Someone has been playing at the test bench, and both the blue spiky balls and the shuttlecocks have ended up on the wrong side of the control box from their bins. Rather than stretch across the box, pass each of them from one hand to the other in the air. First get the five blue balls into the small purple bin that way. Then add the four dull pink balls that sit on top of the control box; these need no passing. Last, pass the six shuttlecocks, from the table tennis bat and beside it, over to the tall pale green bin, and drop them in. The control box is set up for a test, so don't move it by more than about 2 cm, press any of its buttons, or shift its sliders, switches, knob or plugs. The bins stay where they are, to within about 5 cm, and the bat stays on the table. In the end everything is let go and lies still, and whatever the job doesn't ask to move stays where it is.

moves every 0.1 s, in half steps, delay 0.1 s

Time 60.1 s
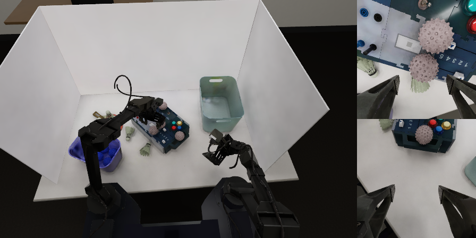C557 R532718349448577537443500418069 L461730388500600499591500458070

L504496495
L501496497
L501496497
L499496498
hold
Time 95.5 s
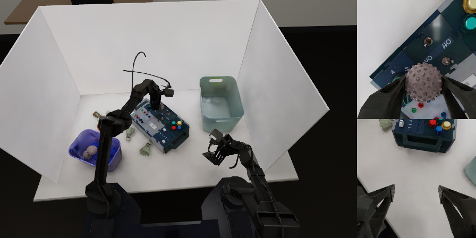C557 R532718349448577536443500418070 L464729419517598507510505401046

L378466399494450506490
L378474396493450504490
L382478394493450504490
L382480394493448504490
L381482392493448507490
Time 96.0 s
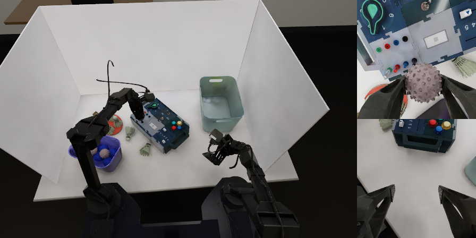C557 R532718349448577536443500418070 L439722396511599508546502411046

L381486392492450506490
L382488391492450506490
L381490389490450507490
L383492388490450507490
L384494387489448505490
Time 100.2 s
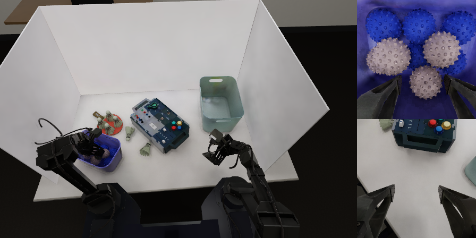C557 R532718349448577536443500418070 L385745348501600498595499468063

L501394531
L504378553504504502500
L510400594504512502500
L515426624504518502500
L518462644504520502500
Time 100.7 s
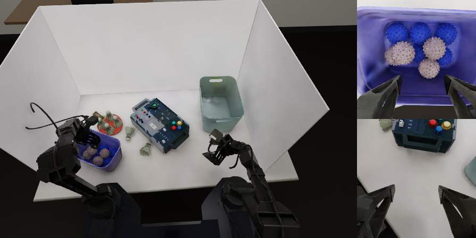C557 R532718349448577536443500418070 L385726361501600498593499464063

L521484652503520501500
L520504650504520499500
L519512648504518499500
L516524622506516501500
L516530600506514501500
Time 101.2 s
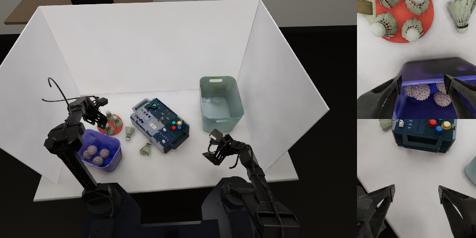C557 R532718349448577536443500418070 L388730390501600498588498452063

L512526562506510501500
L510518537506506501500
L505500523508504502500
L505490518508504502500
L505482516506504501500
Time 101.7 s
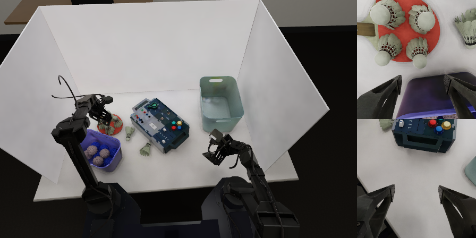C557 R532718349448577536443500418070 L389736397501600498586499450063

L508484512
L506482513
L504480514506504501500
L503482512
L504484509
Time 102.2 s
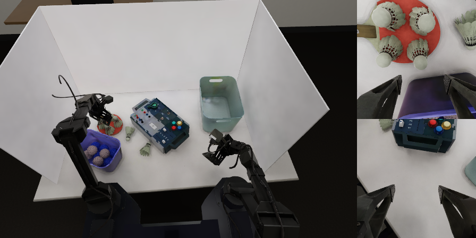C557 R532718349448577536443500418070 L389736397501600498586499449063

L503488505
L501490504
L499494503
hold
hold
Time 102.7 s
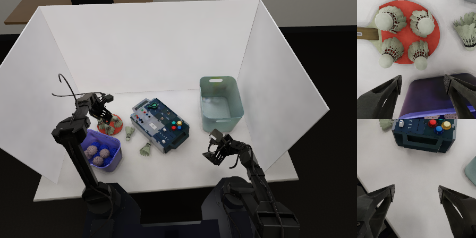C557 R532718349448577536443500418070 L390735398500600500585500448063

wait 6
R491496501501498502500 L500508500
R482492502502494503500 L500516500
R467484505509484506500 L500538500
R456478505513476508500 L502560496
R443468509520466513500 L503570491
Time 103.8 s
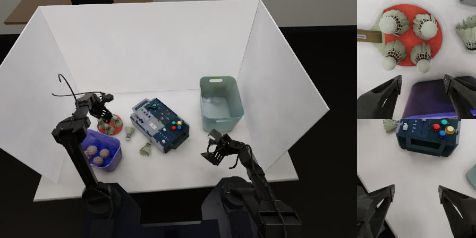C557 R528716348443574535450502414070 L389737400500600503585502448063

R436464511524458515500 L504568488494500499500
R428462511527452518500 L506558487494500499500
R427462512526452521500 L506550487493500497500
R425464509523452521500 L504536485493500497500
R425466509525452520500 L503526483492500498500
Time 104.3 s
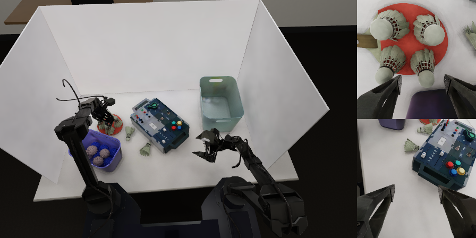C557 R513710350424561524483516403070 L389745401500600503585502448063

R432472509521460517500 L504522485494498499500
R440478506518466517500 L503522483494498499500
R453488505512478511500 L504524485494498499460
R462494504507486507500 L504522485493500497460
R476494504505494504500 L504518488494500499461
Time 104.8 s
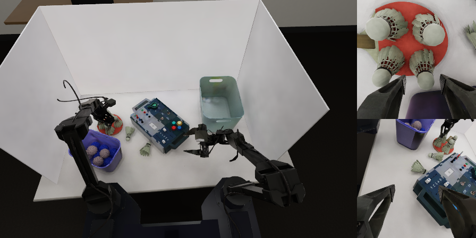C557 R502708351415552511503527404070 L389746400500600502585501448031

R488490503505496504500 L502514489494498499479
R494488502 L502514489494498499486
R494488502 L502514492497500499486
R497488502 L502512492497500499486
R496490501 L502510492
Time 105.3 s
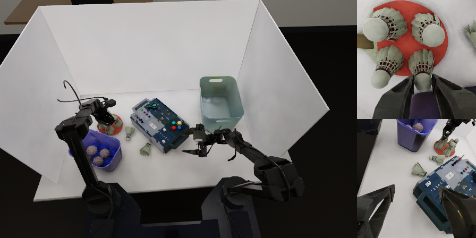C557 R501708352415551511504528404070 L389747400500600502585501448024

R497492499 L502500492
R497492502 L500488493
R497496499 L511458488
L521430484498500497490
L558412471504498485490
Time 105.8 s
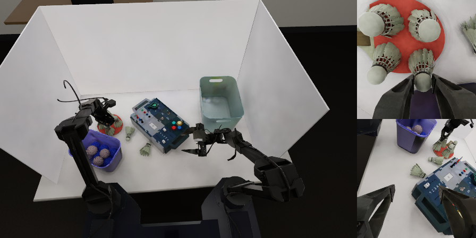C557 R500707352414550511505529404070 L391743397501600499585499448024

L592412458508498473490
L616424447512498463490
L628438439511500459490
L631450437512500456490
L633456436512498453490
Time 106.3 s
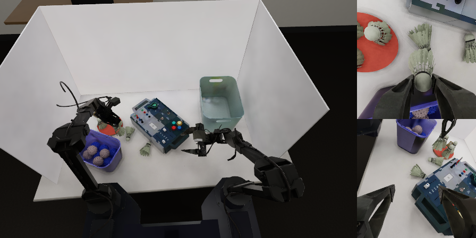C557 R500707352414550511505529404070 L415728385527596505583479449024

L634458435511498452490
L634460435511498452490
L634462435510498453490
L633464433511496455490
L633464433510498453490
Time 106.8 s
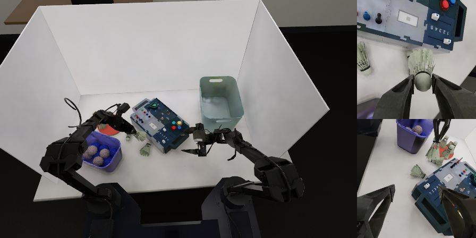C557 R500707352414550511505529404070 L445720370559580513572455447024

L632466434510498453490
L630466436510498453490
L628468437508496454490
L611472443506496465490
L595476452502496474490
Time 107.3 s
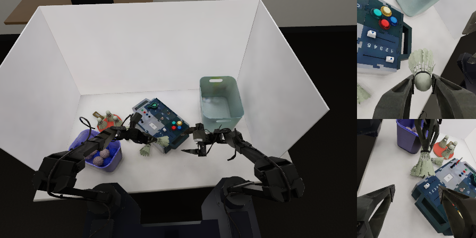C557 R500707352414550511505529404070 L473712356581555519555438444024

L564484467500498486490
L542492480500498493490
L518498491
L508502497
L502504499
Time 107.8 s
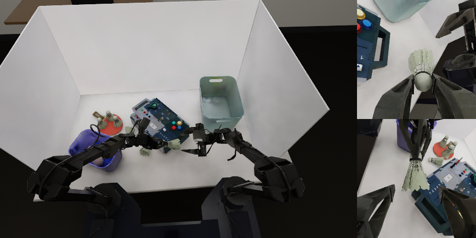C557 R500707352414550511505529404070 L482709351584550521552435444024

L500504500
L502504499
L502504499
L502504499
L500504500
hold
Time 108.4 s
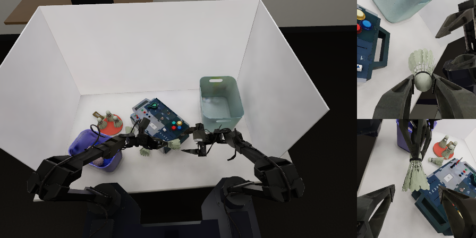C557 R500707352414550511505529404070 L482709351584550521552435444024

hold
hold
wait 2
R493504500
R487510502497502499500
R465524502496504501500
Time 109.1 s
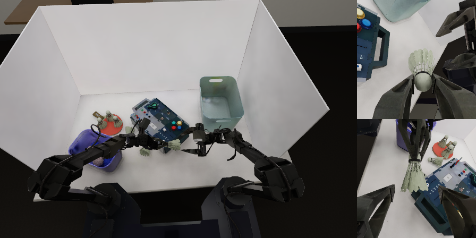C557 R499708352414550511504529404070 L482710351584550520552435444024

R448534505497506502500
R443536504
R447534504
R460524505
R471514507
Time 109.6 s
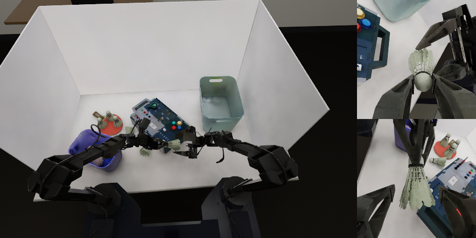C557 R489716352414550512502527404070 L482710351584550520552435444024

R484502508
R491496508
R496494508
R493494504
R493494504501498502460
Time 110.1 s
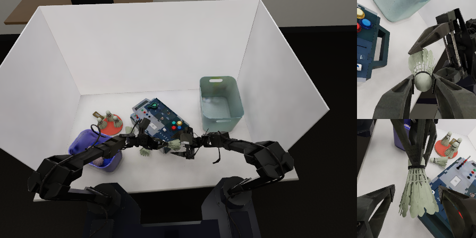C557 R487717353414550512501526403070 L482710351584550520552435444024

R492496506501498502460
R493496504501500502472
R496498501500500500479
R494498499500498500479 L500498500500500500527
R496498498500498500479 L499498498500502500527
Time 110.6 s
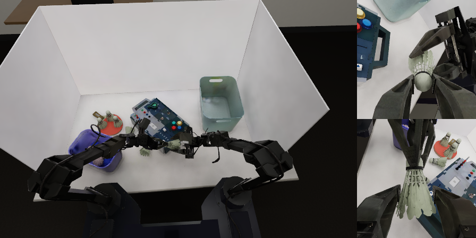C557 R487717354414550513502527404050 L482710351584550520552435444031

R497496499 L497498499498500501519
hold
L499496503
L499496503
R511492498 L489492502
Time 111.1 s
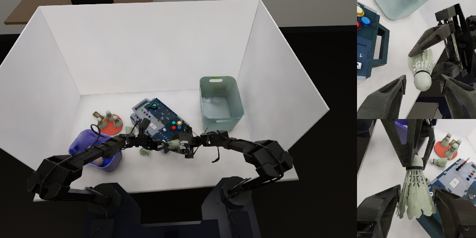C557 R486716353414550512502527404050 L482710351584551519552435444049

R522486497 L480486499
R553474504 L451476499
R580466512501504497490 L428470500
R607470542497504481490 L394484517498498508511
R621476566492504467490 L373496536495498518511
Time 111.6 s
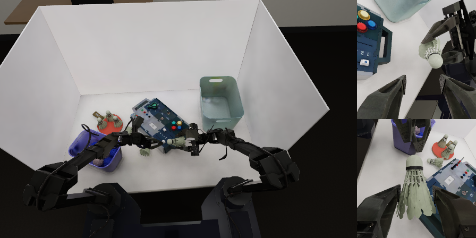C557 R497710356416552511503525403050 L471705351584551520552436444054

R623478596494504454490 L364508559493498529506
R621482610495504448490 L364514571490498535500
R613488617494504447490 L369524577489498541500
R609490622492504445490 L370528583490498543500
R610490626492506445490 L370530586493498543500
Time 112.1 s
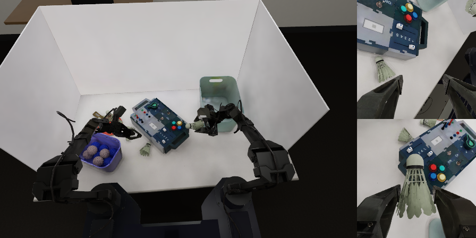C557 R522706379441580509507516402051 L442709365567572515568447449059

R610490626494506447490 L371528588492498542500
R610492626494506447490 L368528587492498542500
R610492626494506447490 L368528587492498542500
R611504624494506447490 L367526588493498543500
R609516622494504447490 L368524587493496543500
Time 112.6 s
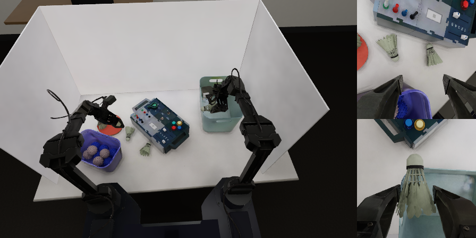C557 R544706406478597503508505400051 L415717384541591508582467452059

R588538597496504457490 L368524587493496543500
R566554571498504468490 L367524588493496543500
R541548540501504483490 L368528587494498545500
R520534520503502491490 L370532583494498542500
R512510511505500497490 L392538569498496533500
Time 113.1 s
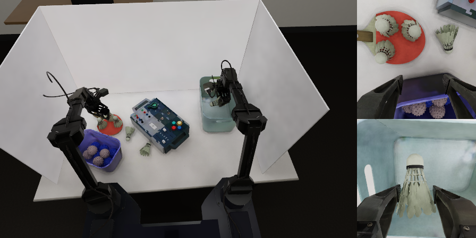C557 R556718420500600498506498400051 L388726402511599500588491454059

R509498506 L410540557501496523500
R508494502 L442532536502496513500
R506492501 L467520522506496508500
R506492501 L483502514506498506500
R508492502 L488488510507498503500
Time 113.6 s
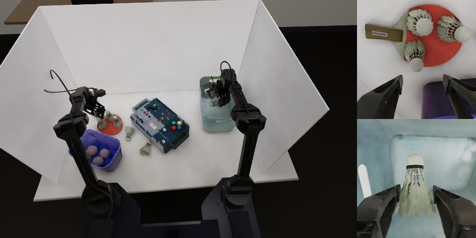C557 R556719421500600499506499400051 L378736408502600498589498455059

R506492501 L491484508505498504500
R507494500 L490484507505498504500
R504494499 L491484508506498501500
R502494499 L491484508506498501500
R502492499 L493484507
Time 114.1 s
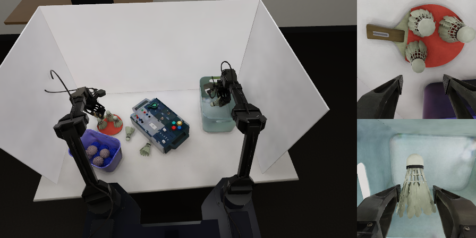C557 R557719421500600499506499400051 L377736408501600498589498455059

R499494498 L493486507
R499496498 L495488503
L496488505
L497490502
L498494501
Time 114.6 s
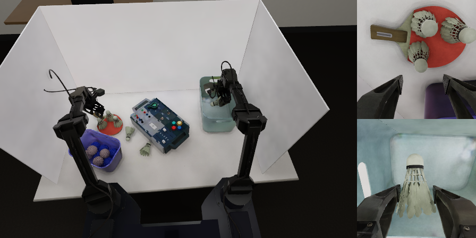C557 R557718421500600500506500400051 L376735409501600499589499455059

L500496500
hold
hold
hold
hold
R501500502500500500520 L500510500
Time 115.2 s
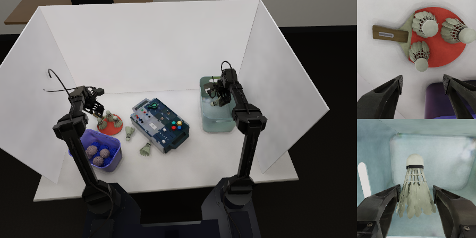C557 R557718421500600500506500400051 L376734409500600500589500455059

R502500499500500500520 L502518499
R502500499500500500516 L501538497
L502560496
R500488500 L502570492
R498474501 L504572488494500499500
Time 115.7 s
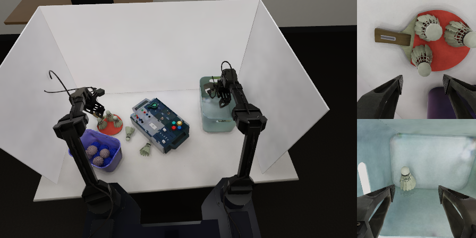C557 R557718421500600500506500400069 L376739410500600503589502455059

R485450481 L504560488494498499500
R472430466 L503552486494498499500
R440436427508498519500 L504538488493500497500
R412460395507494536500 L504530488493500497500
R399478380510492551500 L504524488494500499500
